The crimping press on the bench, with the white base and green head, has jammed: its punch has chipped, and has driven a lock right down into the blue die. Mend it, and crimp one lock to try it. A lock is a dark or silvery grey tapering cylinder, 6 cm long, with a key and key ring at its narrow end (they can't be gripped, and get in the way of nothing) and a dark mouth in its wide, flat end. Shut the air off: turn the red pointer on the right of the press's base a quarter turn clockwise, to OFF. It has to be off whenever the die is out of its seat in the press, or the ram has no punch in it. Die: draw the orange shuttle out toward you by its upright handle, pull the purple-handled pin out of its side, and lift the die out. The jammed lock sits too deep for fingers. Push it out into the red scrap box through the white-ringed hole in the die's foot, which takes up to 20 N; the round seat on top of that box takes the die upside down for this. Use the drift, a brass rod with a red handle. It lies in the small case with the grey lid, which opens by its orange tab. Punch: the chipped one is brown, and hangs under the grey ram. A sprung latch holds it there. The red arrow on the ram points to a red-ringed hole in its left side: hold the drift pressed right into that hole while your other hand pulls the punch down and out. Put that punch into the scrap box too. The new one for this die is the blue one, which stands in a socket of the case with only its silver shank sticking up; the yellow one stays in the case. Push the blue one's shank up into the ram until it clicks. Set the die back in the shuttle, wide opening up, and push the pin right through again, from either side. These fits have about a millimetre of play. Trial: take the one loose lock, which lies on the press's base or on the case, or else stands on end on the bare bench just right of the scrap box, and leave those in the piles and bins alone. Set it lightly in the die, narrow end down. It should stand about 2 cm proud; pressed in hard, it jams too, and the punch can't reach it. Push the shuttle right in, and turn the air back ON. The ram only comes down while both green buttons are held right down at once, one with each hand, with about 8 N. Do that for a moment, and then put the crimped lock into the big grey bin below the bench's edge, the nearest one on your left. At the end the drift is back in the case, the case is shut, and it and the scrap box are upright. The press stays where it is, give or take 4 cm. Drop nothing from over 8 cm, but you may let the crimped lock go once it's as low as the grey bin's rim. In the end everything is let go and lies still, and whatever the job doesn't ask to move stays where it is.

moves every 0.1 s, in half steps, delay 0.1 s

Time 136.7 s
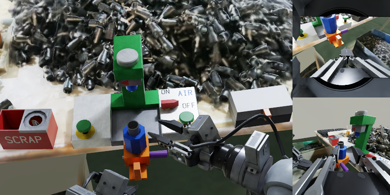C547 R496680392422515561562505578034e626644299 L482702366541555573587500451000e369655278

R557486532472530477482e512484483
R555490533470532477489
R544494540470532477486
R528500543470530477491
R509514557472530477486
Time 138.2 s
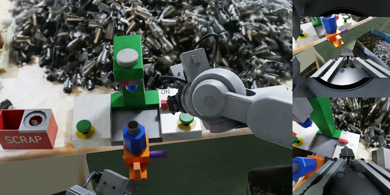C547 R506691418479574564596501529000e601630325 L482702366541555573587500451000e370655279

L499500514
L499500530
L496498540
Re496466500 L496498540
Re496460500 L496500544
R504498502 L497500550
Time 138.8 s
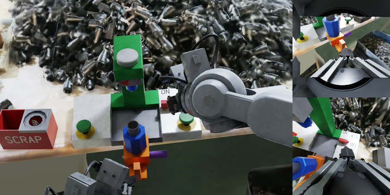C547 R506690418479574564596502529000e601627325 L482702374541555573587500451000e371655282

L494498560
L492498568
Re494474499 L489498569
Re494468499 L489498569
R499518512 L490498567
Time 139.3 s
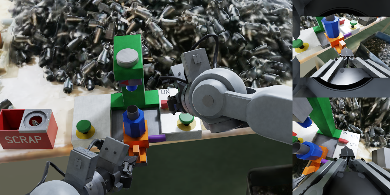C547 R506690418479574564596502529000e599623325 L482702388542555572587500450000e375655288

R494542522 L490498565
R494552524 L491498549e514484525
R496548520498500498500 L491496535e508480519
R498540518 L493498527
R498536516 L495498528
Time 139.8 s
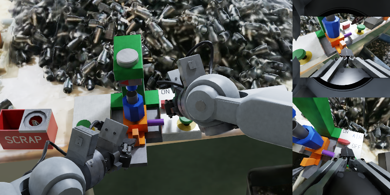C547 R504700422479574564596502530000e596624327 L481702399541555572587500451000e378653293

R501522508e489494505 L495498530
R500510502e492484501 L495498528
R501500508 L492496525
R500500516 L484492523504494502500e501480508
R502500520 L480492518504494502500e499478506
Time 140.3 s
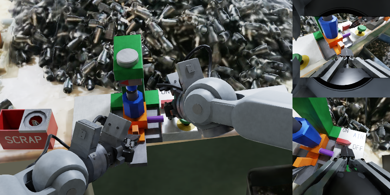C547 R504703425479574564596502529000e593624328 L483703401543556571586499449000e379652295

R504500520 L480492518504494502500
R500500520 L482474498502494502500
R498500522e483488506 L482456478502494502500
R494500522e479484508 L462446482498490504500
R492498519 L451456485490486503500
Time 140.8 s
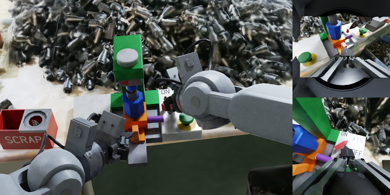C547 R504703429480575563596501530000e590623330 L478697398538558572589500454000e377647294

R488498519 L420466518485474507500
R486498517 L400478539479468508500e503456510
R481502506 L393480550477466508500e508450517
R476502500 L386480553479466510500
R480504496e484486504 L424504537487478507500
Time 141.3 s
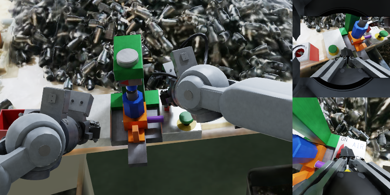C547 R502703433481574564596500529000e587621331 L454691405514573567598500479000e377639295

R484504494e488484501 L460526520494488503500
R488482483 L487526505496496502500e504474504
R490460475 L498510502e504460502
R502438456 L498494504
R513430445500500502500
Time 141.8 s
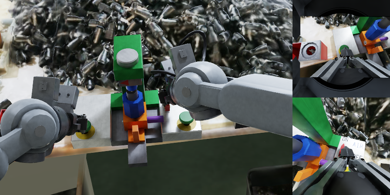C547 R502696429480574564596501529000e589617329 L449694407510575565599501484000e378633296

R540452421500504500500
R552478400500506500500 Le504466500
R536514421 Le506460501
R513534451 L496498502
R506528478
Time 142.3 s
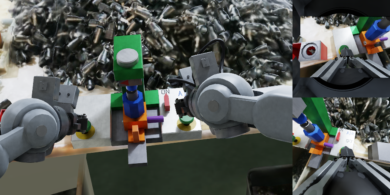C547 R511691413482574565597502525000e601613321 L449694407510575565599501484000e379629296

R505514492
hold
hold
R500514500502502498500 L500512498
R498528500 L500526498
R497536494 L501534494
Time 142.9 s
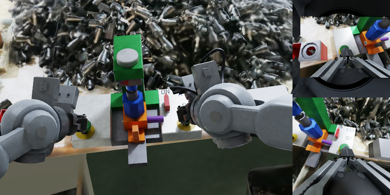C547 R512696412483574565597501524000e602615321 L449696408510575566599501484000e379629296

R498532496 L500532496
R498530496 L500528498e502490502
R499534494 L498532496e504486502
R501538494 L499536494
R501540494e501526506 L499536494
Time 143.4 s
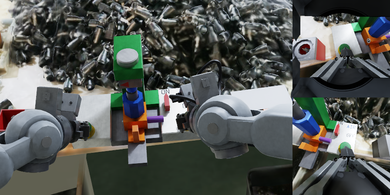C547 R512701413483573566597501524000e601617323 L449701408510574567599501484000e379628297

R501532492e502522504 L499530492
R501520490 L497524492
R503520490 L497518492
R503520490 L497518492
R503520490 L497518492
R503520490 L497518492
R503522490 L497518492
R503520490 L497518492
R503520490 L497518492
R503522488 L497518492
R503520488 L497518492
R503520490 L497518492
R503520490 L497518492
R503520490 L497518492
R503520490 L497518492
R503520490 L497518492
R503520488 L497518492
R503520488 L497518492
R503520490 L497518492
R503492490 L497490490
R503464490 L497462490
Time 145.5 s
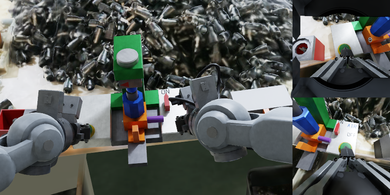C547 R511701413483573566597501524000e602619322 L449702408510574566599500484000e379628297

R499442490498498500514 L499444492498500500514
R497440490498494500506 L500440496500500500505
R478456494504474504506e528502481 L511436491506514497506
R463484490505456507500e539516476 L522438482511528493500
R466512481503452506507 L527464470513536491510e465488444
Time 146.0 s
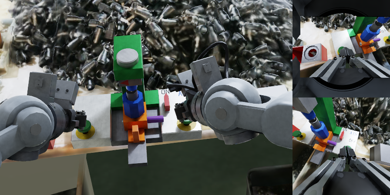C547 R507690411470572563591502542006e606616319 L451687405519572567597499474005e376624292

R464512482503452506506 L537480465515542489509e467494447
R471514487503452506510 L534494461515544489514
R471514489506452505507 L534492463515544487510
R475516492506454505511e494494503 L534494463513544487514
R471514491503454506508e483494512 L531494465513544489510
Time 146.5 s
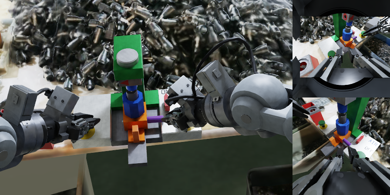C547 R496692405439566544561505579019e609619317 L462682397554558561577496436024e370626281

R473512493506454505511 L529494469513542489515
R470512497506454505507 L529494469515542489511
R468522497504460502508 L523496474513536491512
R466524503506466503505 L516496479509530491508
R467528507504480502500 L511498487507522495507
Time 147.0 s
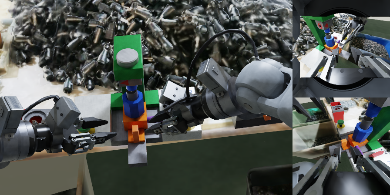C547 R486695402423561518525502597032e602621323 L471679388579545543548499412043e369629279

R471532513e472530521 L507502493506514497500
R471532511e476530518 L504500496502506498500
R465528509
R479516506
R494506503
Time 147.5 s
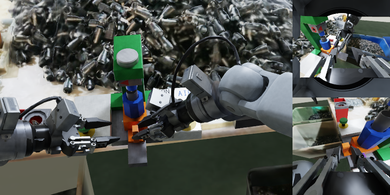C547 R479702403423561516522502597032e596625327 L471680387582543539542501409046e369629280

R501498490
R500498474
R499498444
R499498424
R497500409e549512469
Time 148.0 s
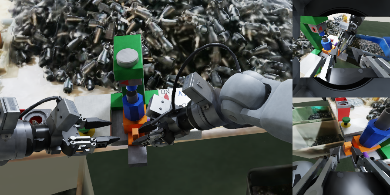C547 R480702396423561518524501597033e601626324 L471680387582543539543500409046e369629280

R497500407e547518468
R494500411
R494500413
R495500429
R493500443
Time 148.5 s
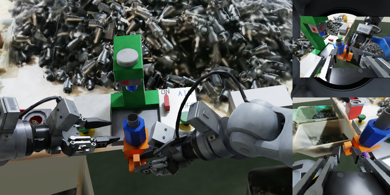C547 R481702378423561518524501597033e610627318 L471680387582543539543500409046e369629280

R495500469
R494500483e504510498
R495500491e502510500
R495498491
R497500492
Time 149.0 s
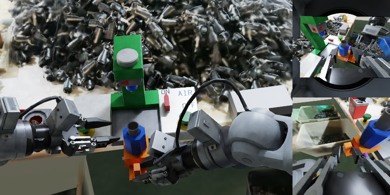C547 R480702375423561518523501597033e612628316 L471680387582543539543500409046e369629281

R497500492
R497500492
R497500492
R497500492
R497500494
R496500496
R496500496
R496500496
R496500496
R496500496
R496500496
R496500496
R498500496
R498500496
R498500496
R498500498
R498500498 L523512512
R498500496 L546522522
R498500496 L547524517
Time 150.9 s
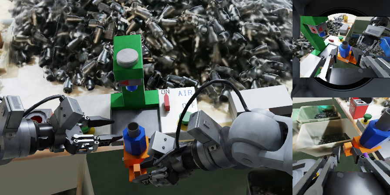C547 R480702375423561517523501597034e612628316 L476681390582543538542501409046e371629284

R498500498 L531518515
R498500498 L523516514
R498500496 L525516512
R498500496 L513510507
R498500498 L504504502e500512502
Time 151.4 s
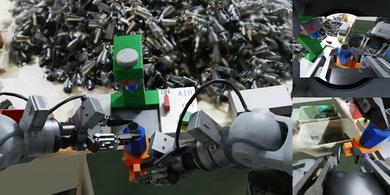C547 R480702375423561517523501597034e612628316 L483685392582543538542500409046e374630290

R498500498 L498500502502500500460e496512498
R498500496 L496502500500500500460
R498500496 L496502500500500500465
R498500498 L498502500500500500477
R498500498 L498502500500500500477
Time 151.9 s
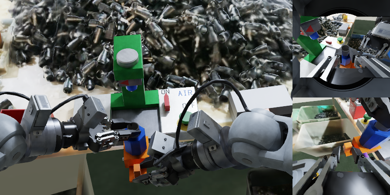C547 R480702375423561517523501597034e612628316 L483685393582543538542501409024e374631290

R498500496 L498502500500500500477
R498500496
R498500498
R498500498
R498500496
R498500496
R498500498
R498500498
R498500496
R498500496
R498500498
R498500498
R498500496
R498500496
R498500498 L500482500
R498500498 L500464500
R498500496 L500444502
R498500496 L502436502
R498500498 L500430498502498498490
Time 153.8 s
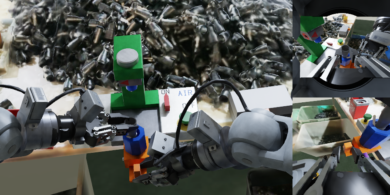C547 R480702375423561517523501597034e612628316 L482677393582543538542501409024e373630287

R498500498 L495422493500496500490e490492481
R498500496 L453452469496484504490e466506438
R498500496 L417486446491472505490
R496500524 L404514431487468507490
R495500552 L415512428489472507490
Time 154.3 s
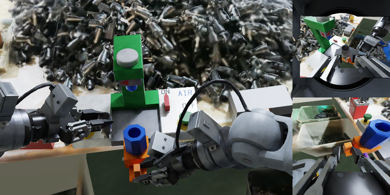C547 R480702375422561516522502598034e611628317 L465671385570550551560497420024e366631271

R501500578 L412522435489470507490
R511500593502506498500 L409530441489470507490
R511500595502506498500e472518523 L410544453489472507490
R513500596502506498500e470522523 L409554467491470505490
R513500592502508500500 L411568481491472505490
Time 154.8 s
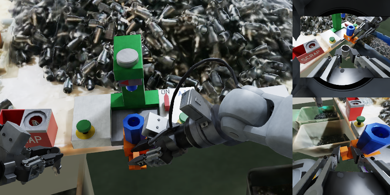C547 R477702390422561513519504598034e603630323 L438681372549560563581495441024e360635247

R514500588504508498500 L417578488489474505490
R515500572504506498500 L414580496489474507490
R515500558504506498500 L412580498489474505490
R515500550502506498500 L412584500491474505490
R516500548 L412588500491474505490
